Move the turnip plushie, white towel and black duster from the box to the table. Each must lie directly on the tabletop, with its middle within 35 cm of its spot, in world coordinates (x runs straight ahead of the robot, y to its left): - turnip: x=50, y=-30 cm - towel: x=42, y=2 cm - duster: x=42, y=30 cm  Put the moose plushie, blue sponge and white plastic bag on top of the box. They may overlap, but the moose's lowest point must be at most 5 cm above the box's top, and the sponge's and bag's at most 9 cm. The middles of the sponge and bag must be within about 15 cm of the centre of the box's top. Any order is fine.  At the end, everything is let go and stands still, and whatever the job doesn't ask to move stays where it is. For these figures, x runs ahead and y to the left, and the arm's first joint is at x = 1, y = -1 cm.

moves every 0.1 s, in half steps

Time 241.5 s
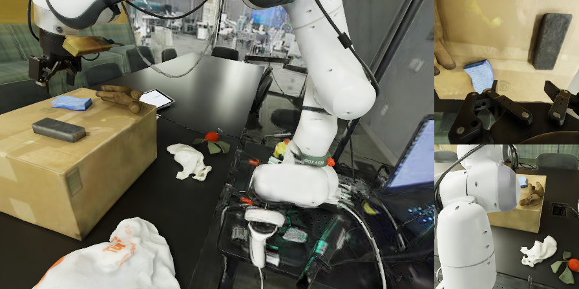C532 R392568403477597502482498402088e525482398

R564482422496502480500
R562484418496502482500
R558488424497500484500
R553490437496500486500
R551492452496500486500
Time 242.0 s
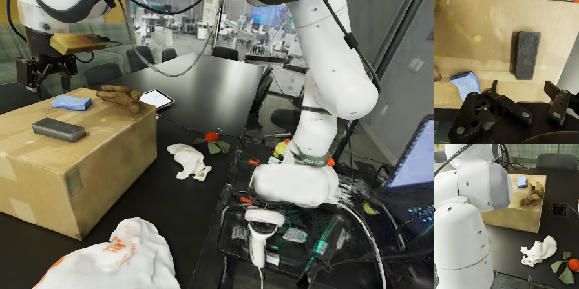C532 R397567390484599501480498402088e526480394

R546492467497500488500
R542498475498498490500
R539502479498498490500
R537506479498498490500
R536510478496498491500
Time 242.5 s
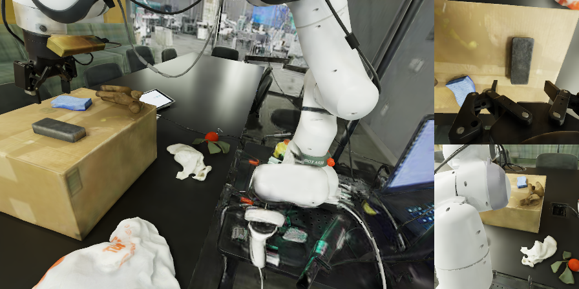C532 R398568387486599501480498402088e526480393

R534512478496498491500
R532514477497498493500
R531510480497498493500
R527506482497498493500
R524504485498498495500
